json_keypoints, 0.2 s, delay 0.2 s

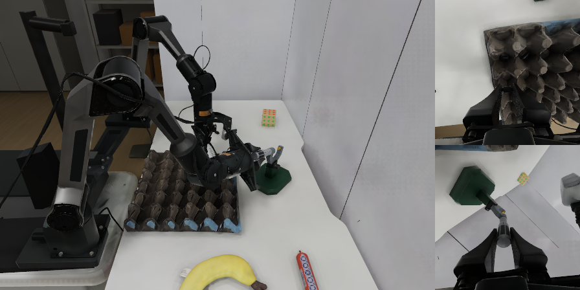R 418 -98 149, 66 69 -30, -34 63 69, 24. L 267 50 73, -1 0 -100, -13 -99 0, 21. Camera 285 -711 598, 3 83 -56, 100 -3 0
{"right": {"points": [338.2, -180.0, 185.2, 425.1, -111.7, 133.7, 410.2, -83.9, 164.1]}, "left": {"points": [267.6, 49.5, 192.5, 264.2, 29.3, 72.5, 269.4, 70.0, 72.5]}}

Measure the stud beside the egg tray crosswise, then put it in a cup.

{"right": {"points": [338.1, -180.1, 185.1, 423.9, -109.6, 135.9, 411.3, -86.0, 161.9]}, "left": {"points": [264.7, 48.0, 192.9, 262.0, 33.5, 72.9, 266.3, 63.5, 73.0]}}
